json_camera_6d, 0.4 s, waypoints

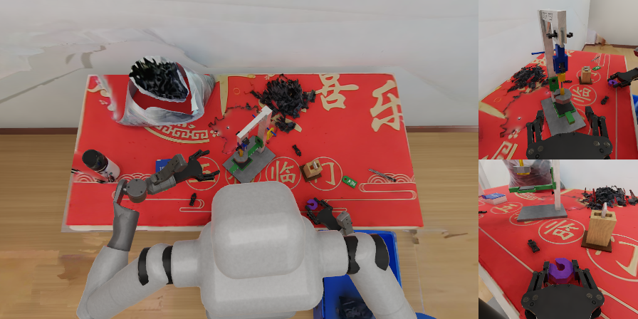R 281 174 1173, -63 -64 44, 77 -61 19, 40. L -93 10 1027, 87 -34 36, 46 84 -29, 72. Camera 1200, 0 -32 -95
{"right": {"position": [0.281, 0.174, 1.173], "rotation": [-0.147, -0.460, -0.876, 0.766, -0.613, 0.193], "gripper": 0.040}, "left": {"position": [-0.093, 0.010, 1.027], "rotation": [0.208, -0.416, -0.885, 0.456, 0.842, -0.288], "gripper": 0.072}}

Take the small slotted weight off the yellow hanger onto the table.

{"right": {"position": [0.282, 0.179, 1.189], "rotation": [-0.143, -0.460, -0.877, 0.765, -0.613, 0.197], "gripper": 0.000}, "left": {"position": [-0.093, 0.010, 1.027], "rotation": [0.207, -0.415, -0.886, 0.457, 0.842, -0.288], "gripper": 0.072}}
